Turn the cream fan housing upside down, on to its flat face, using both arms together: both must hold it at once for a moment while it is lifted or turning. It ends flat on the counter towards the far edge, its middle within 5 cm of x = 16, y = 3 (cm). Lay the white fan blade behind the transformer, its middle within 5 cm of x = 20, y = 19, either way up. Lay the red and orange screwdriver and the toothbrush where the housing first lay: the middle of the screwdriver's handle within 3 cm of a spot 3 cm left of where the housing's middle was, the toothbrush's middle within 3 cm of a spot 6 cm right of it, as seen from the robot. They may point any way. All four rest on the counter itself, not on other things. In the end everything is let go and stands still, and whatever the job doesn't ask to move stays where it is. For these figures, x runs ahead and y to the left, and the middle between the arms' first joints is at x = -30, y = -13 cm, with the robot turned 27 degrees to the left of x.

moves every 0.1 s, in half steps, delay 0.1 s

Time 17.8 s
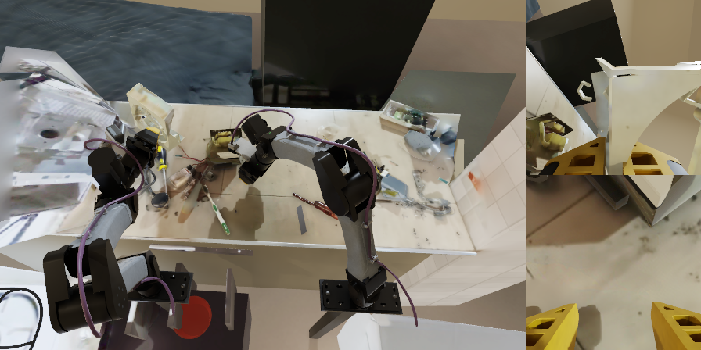C557 R493709393464591520554502584046 L430658390534501594528404491005

R530472587517460520505
R534476582516460518500
R538478578515458517505
R540478574512458516505
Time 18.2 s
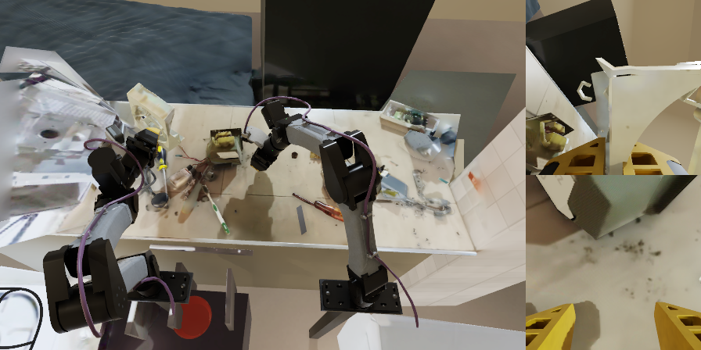C557 R499709408454586521539499592053 L430658390534501594528404491005

R540480562509460515500
R531482535505470511500
R524484520501474509505
R521482515499476510505
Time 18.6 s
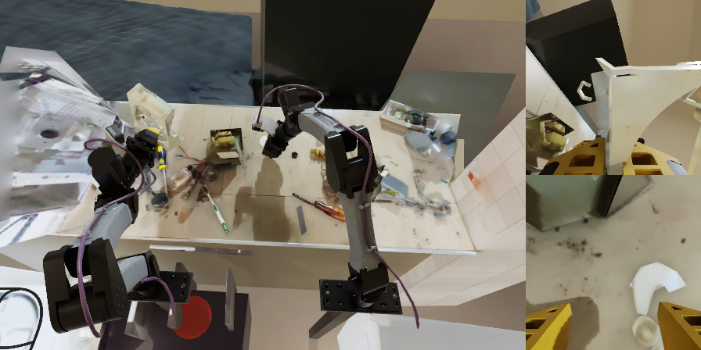C557 R506709418448583519526494596057 L430658390534501594528404491005

R519482519499478510500
R517484513496482509500
R525484510495486508500
R522484505495490508500
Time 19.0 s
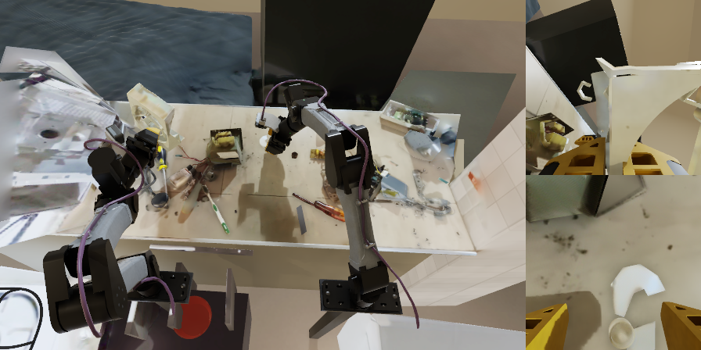C557 R507709423444581516516492598060 L430658390534501594528404491005

R518484503494490506500
R514484501494490506500
R515482505495492508500
R517484501492494507500
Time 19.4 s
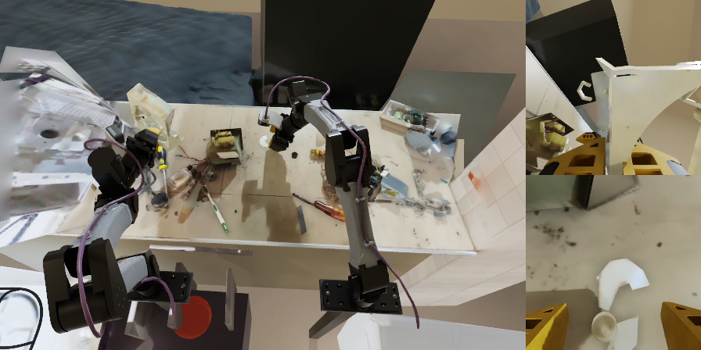C557 R508709426443581514511490599060 L430658390534501594528404491005

R517484497492496507500
R512484493492498507500
R509484488491498505500
R507482489491500505500
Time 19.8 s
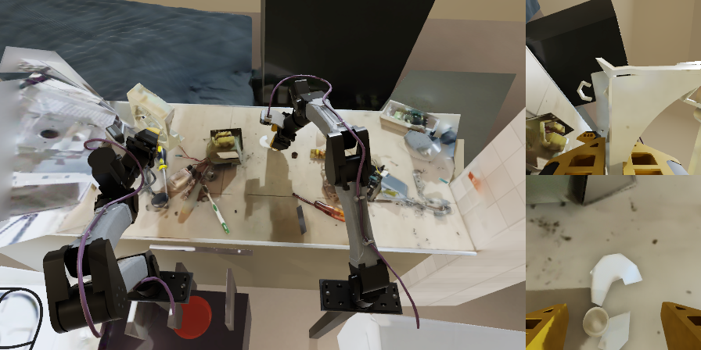C557 R509710427442580513510490599060 L430658390534501594528404491005

R506482491491500505500
R508482493492500507500
R506486494494500506500
R506492494
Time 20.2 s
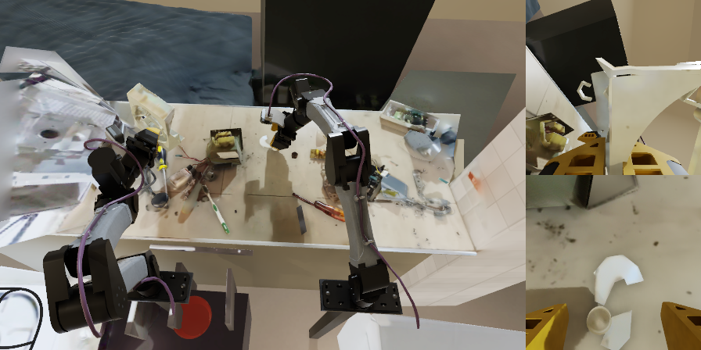C557 R510708426440579512509493599060 L430658390534501594528404491005

R504496495
R499496498
hold
hold
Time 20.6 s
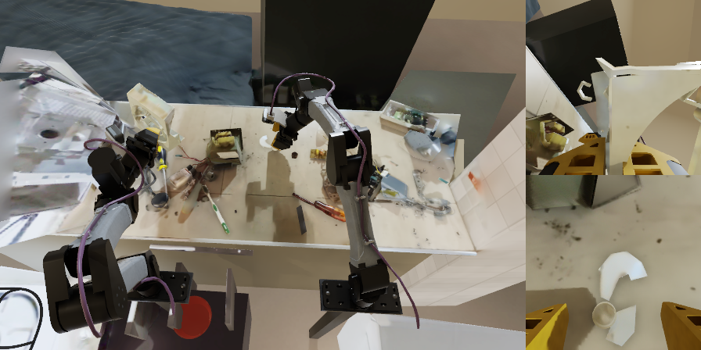C557 R510707425440579510510495599060 L430658390534501594528404491005

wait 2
R489518509
R481536519
R474548518
R471552513
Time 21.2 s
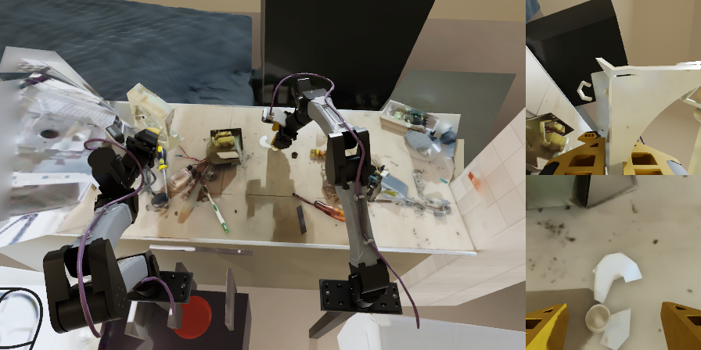C557 R510711427440579510510495599060 L430658390534501594528404491005

R469538507
R468522513
R471510518507502500500
R476508519509504499500
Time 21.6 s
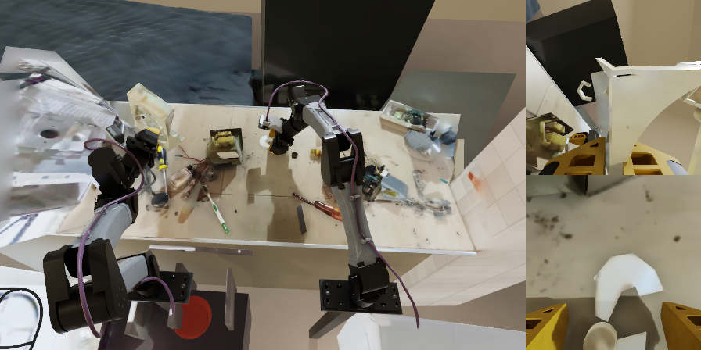C557 R507717426440580507508498600060 L430658390534501594528404491005

R481510519507504500500
R482514516506504499500
R482518513504504500500
R482516513504504500500
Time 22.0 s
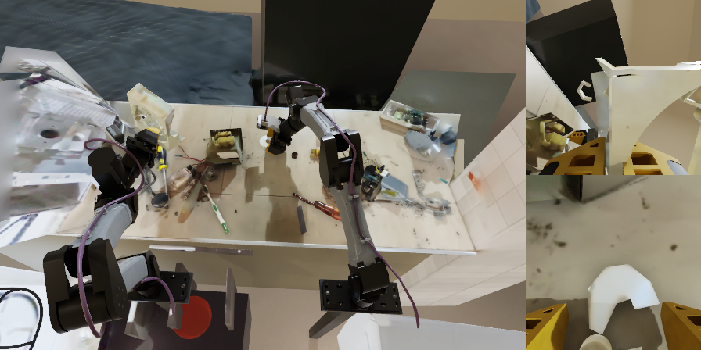C557 R505718427439579507509497600060 L430658390534501594528404491005

R485510514506504499495
R487508513506504499495
R488508512506504499494
R490508511505504497494
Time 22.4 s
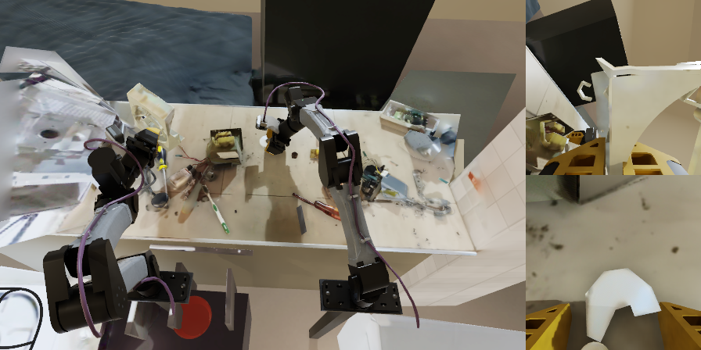C557 R505718427439579508509496600054 L430658390534501594528404491005

R491510508503504498494
R493510504502502496494
R498510504501502497494
R503512501501502497494
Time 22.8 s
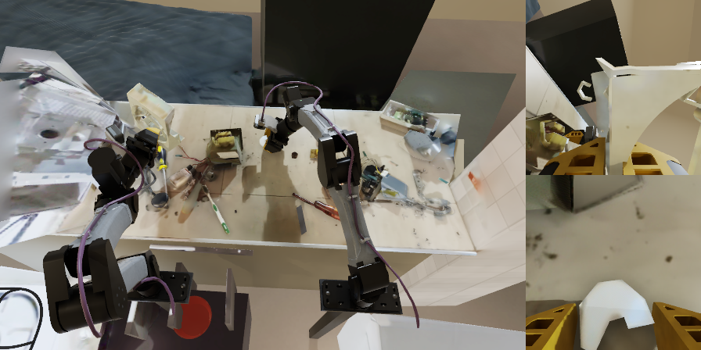C557 R503718428439579510509494599045 L430658390534501594528404491005

R504510500499502498494
R504510500499500498494
R506508499500500496494
R506508499500500496494
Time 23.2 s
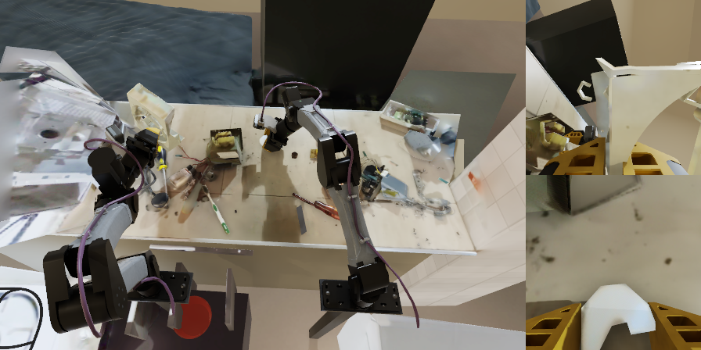C557 R502718429439578511510494599039 L430658390534501594528404491005

R506508499500500496495
R506508499500500496495
R511476491498500497507
R516444483
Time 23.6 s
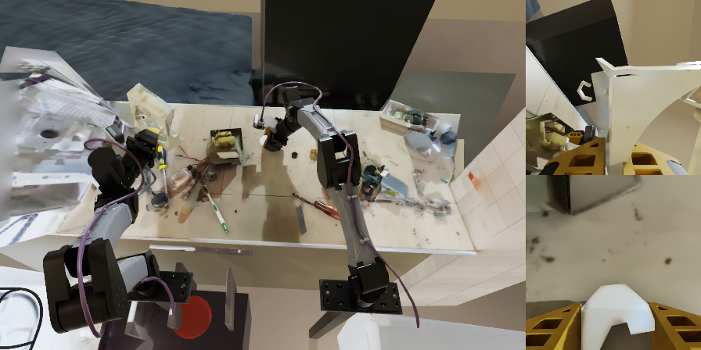C557 R502718429439578511510494599039 L430658390534501594528404491005

R519414477
R523382472
R518384475
R508392483505498504500
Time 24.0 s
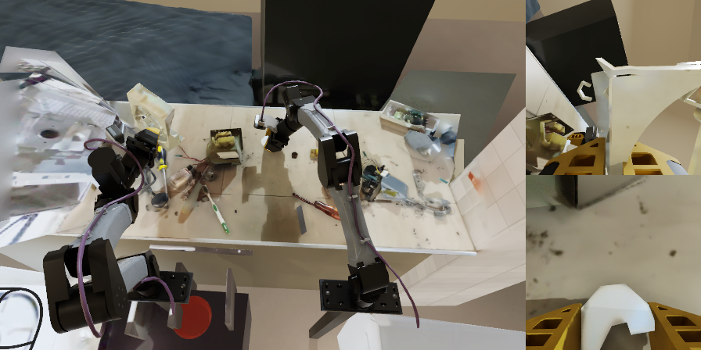C557 R504715426442581509511497599039 L430658390534501594528404491005

R503408489508498505500
R502422492506496506500
R502426492506496506500
R500426493506496506500
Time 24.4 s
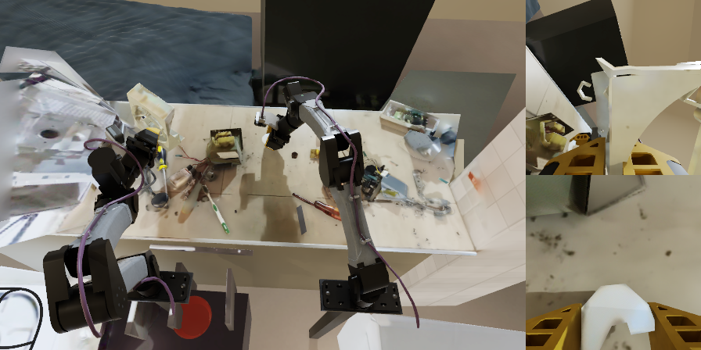C557 R505713425443581508511497599039 L430658390534501594528404491005

R498426497507496508500
R496436500510498508500
R495456503507498508500
R497482502503500505500
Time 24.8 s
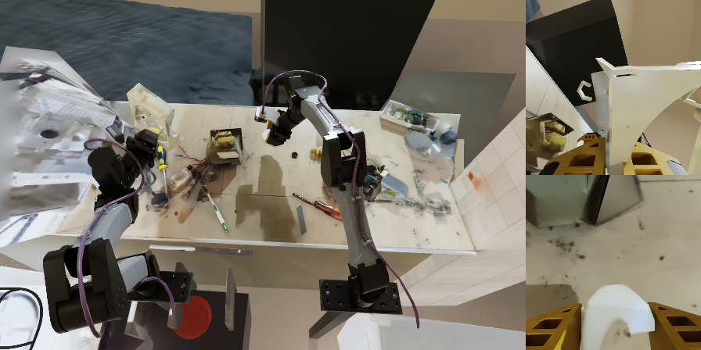C557 R505702425441580511510493599039 L430658390534501594528404491005

R498508501
R500518500
R500518500
R500518500
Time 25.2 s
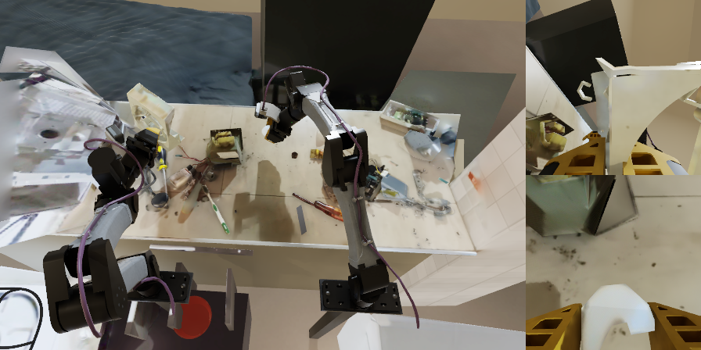C557 R504701425440579512510493599039 L430658390534501594528404491005

R502518499
R501518497
R501518497
R501518497
R502516499
R500512500
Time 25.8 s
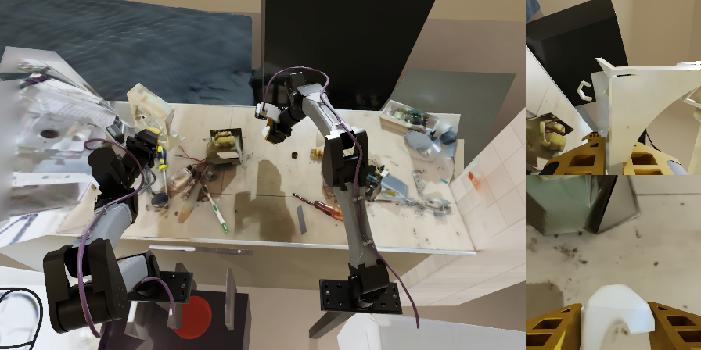C557 R505702425440579511510494599039 L430658390534501594528404491005

R499510503
R499510503
R499508503
R499508503
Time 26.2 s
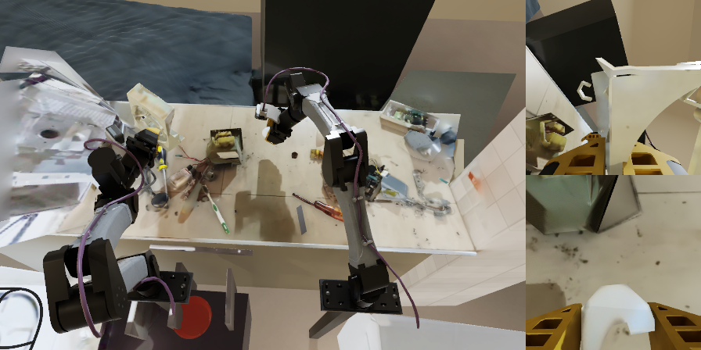C557 R505703424440579510510494599039 L430658390534501594528404491005

R499504503
hold
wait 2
R490498518502512503500 L531506500500512500500
R482498532506524506500 L560510499500526500500
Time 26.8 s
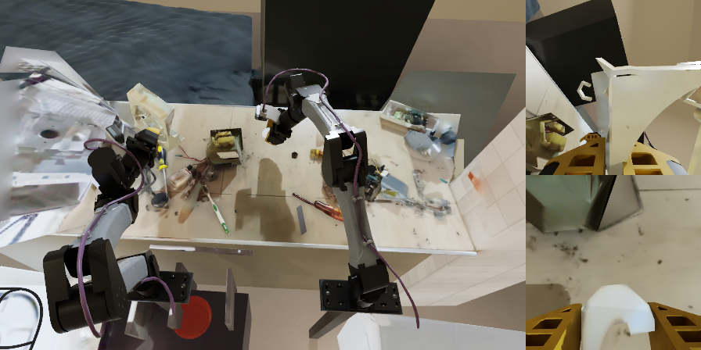C557 R504703425440579511511495599039 L430658390534501594528404491005

R479498534506526506500 L569512498500530500500
R477494540508532505500 L585518497500538500500
R473474552513536506500 L591518496500542500500
R470470546514532503500 L584516496500538500500
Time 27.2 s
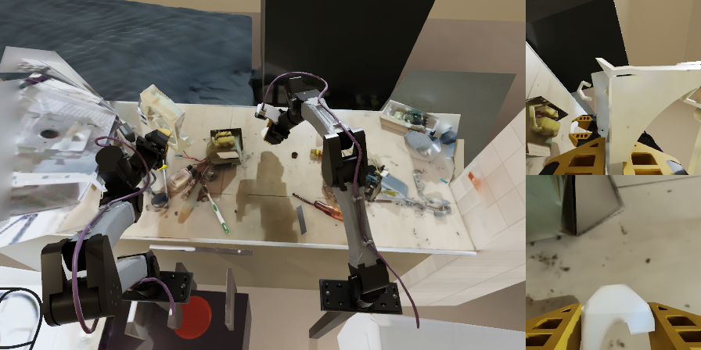C557 R503707430440578519526497597039 L440660390547502588526404488005

R466466549515534505500 L587512494503540501500
R467464553516538504500 L592508493504542500500
R474468549516536504500 L583504494504538500500
R473468552516538504500 L586500495507540500500
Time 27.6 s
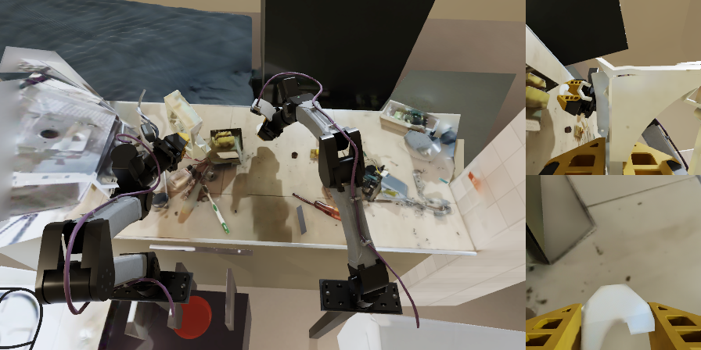C557 R499707435442575530541495591039 L453665389563505577523404487005

R472466554516542504500 L590492497509542499500
R476464552516538504500 L583488498511540498500
R472468554516538504500 L588486498511542498500
R473474559516542504500 L591486496512542497500
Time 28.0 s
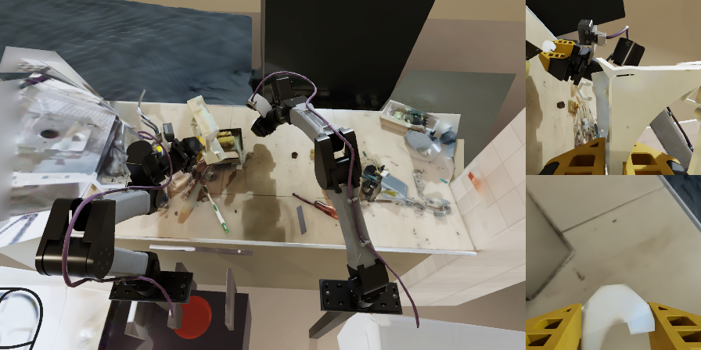C557 R495706440446574541555494583039 L464668388576505565520403483005

R477476558516538504500 L585488497511538498500
R471480567519542505500 L556488496509528499500
R466480575520548506500 L529484498509516499500
R464500580520544506500 L515482502508510498500
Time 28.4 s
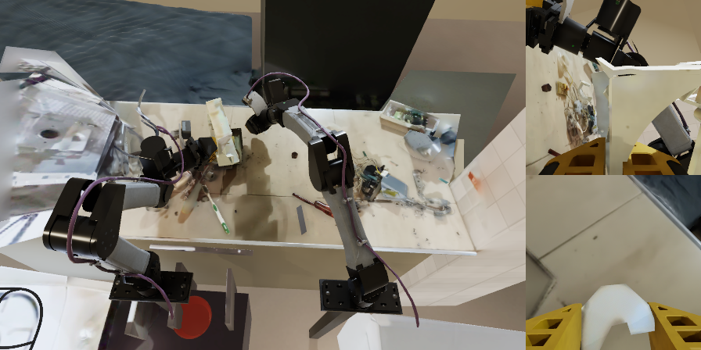C557 R491708447453572552569493572039 L473668387584504554517404480005

R468522574519538505500 L514486503508508498500
R480524556515528502500 L514488503506508499500
R496518535511522498500 L512490504504506500500
R504504521508516498500 L511492503504506500500
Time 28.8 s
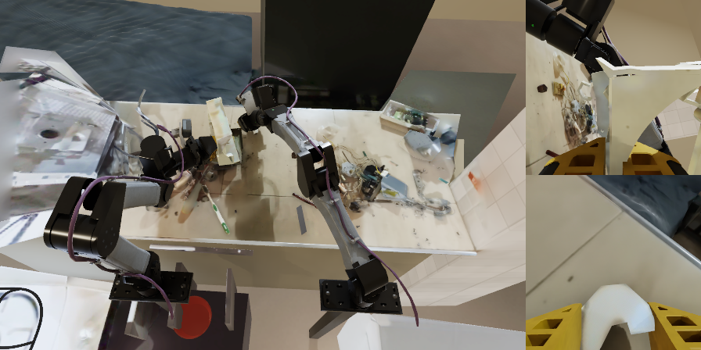C557 R486716455458568560578493563039 L474667388585502553517404477005

R503490512508510498500 L509496499
R500492512510508497500 L506500499
R500496512510506497500
R500498512510506497500
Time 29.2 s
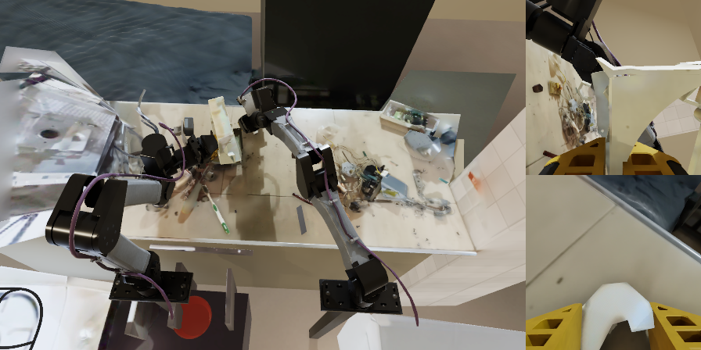C557 R487717455458568561579493561039 L475666388586501551516404476005

R499494510510506497500
R501492509507506496500
R500492507507506496500
R501492506506506494500
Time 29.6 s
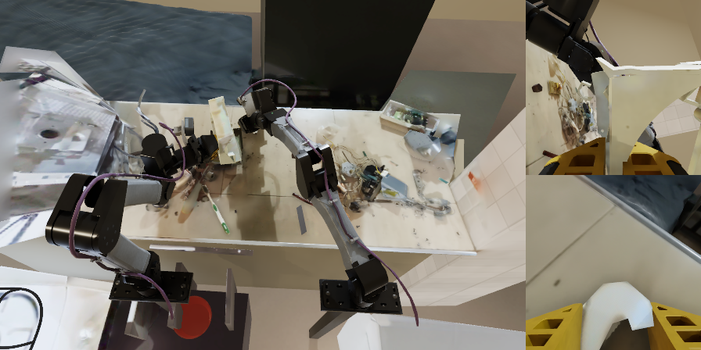C557 R487717456458567562579493561039 L475666388586501551516404475005

R501492506506506494517
R500492504505506497517
R497492502503504498510
R495494499
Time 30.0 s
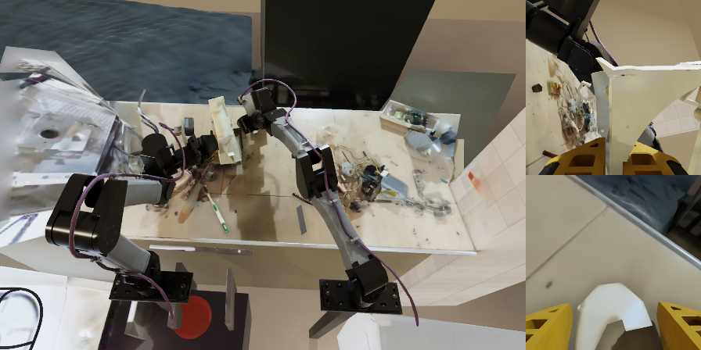C557 R487717457461566564580490559054 L475666388586501551516404475005

R495494499
R497494499
R504466491
R510438482
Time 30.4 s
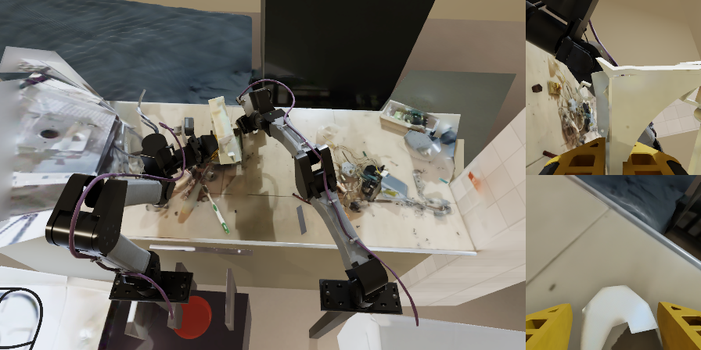C557 R487717457462566565581490558054 L475666388586501551516404475005

R513436483
R512408481
R510382482504498507500
R510374482505498509500
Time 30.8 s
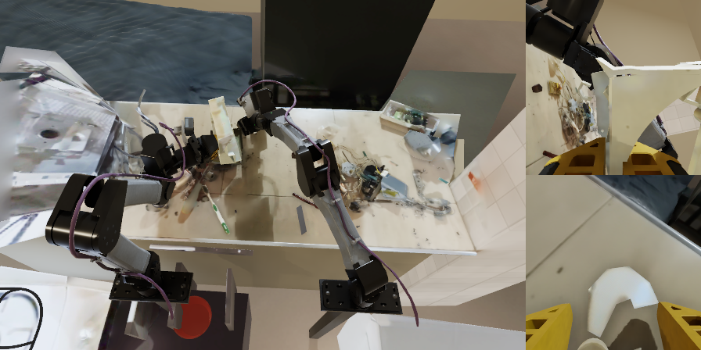C557 R489715452463570561580491559054 L475666388586501551516404475005

R504356479501498518500
R499356472494498525500
R499364461484496528500
R500396465486494523500
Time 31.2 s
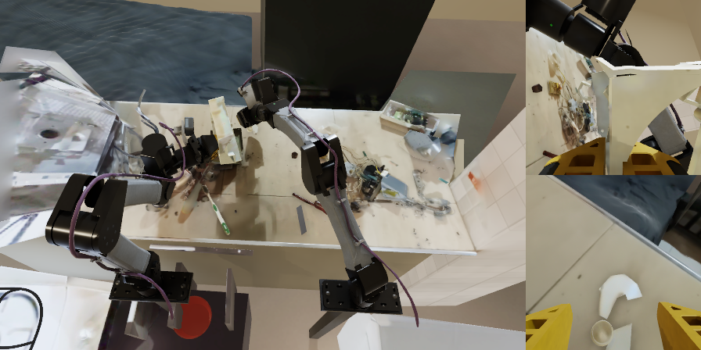C557 R488700449459568561581497558054 L475666388586501551516404475005

R499392461483494527500
R497376457484494531500
R499352452484494535500
R501356467493496530500
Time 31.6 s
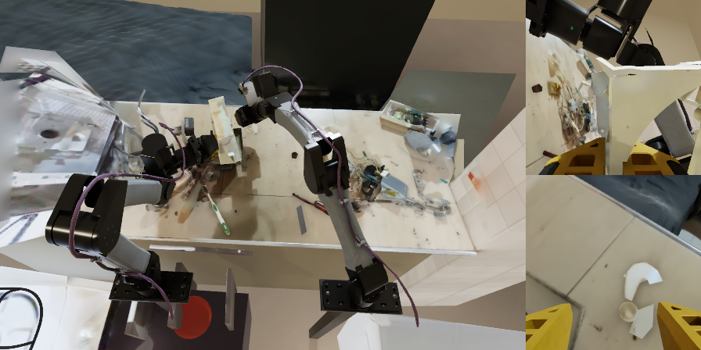C557 R486696443452571551580511559054 L475666388586501551516404475005

R505374481498496524500
R508380471495496526500
R511384453487494529500
R515370440483494534500
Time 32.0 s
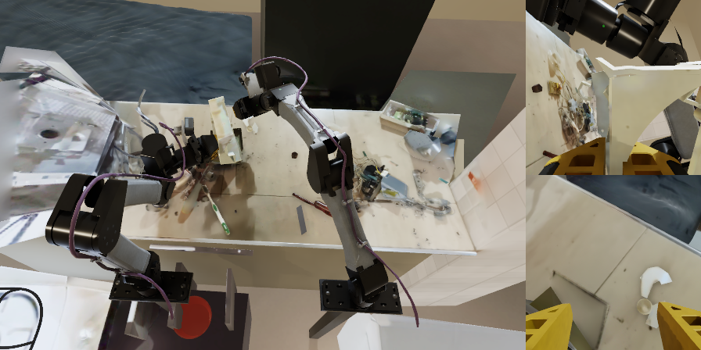C557 R486686440445568549578521559054 L475666388586501551516404475005

R514382449489496528500
R512386443487494529500
R514398435482494532500
R516402422476492533500
